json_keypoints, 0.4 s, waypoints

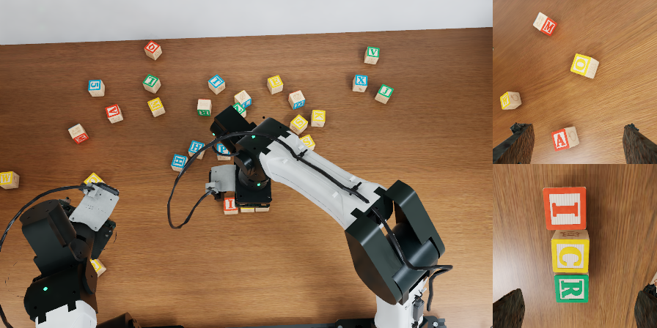R 291 13 90, 0 12 -99, 100 -1 0, 58. L 245 329 144, 68 21 -70, -30 -79 -53, 62. Camera 24 20 910, 37 -1 -93, -4 -100 -1
{"right": {"points": [290.7, -1.7, 208.9, 252.4, 13.7, 89.7, 330.0, 12.8, 89.9]}, "left": {"points": [163.2, 304.4, 228.1, 232.5, 296.9, 122.2, 257.3, 361.8, 165.5]}}

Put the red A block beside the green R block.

{"right": {"points": [276.2, -129.5, 229.6, 239.8, -123.6, 108.9, 318.2, -122.5, 110.8]}, "left": {"points": [223.9, 373.7, 230.5, 217.5, 382.3, 104.2, 289.1, 412.5, 129.0]}}
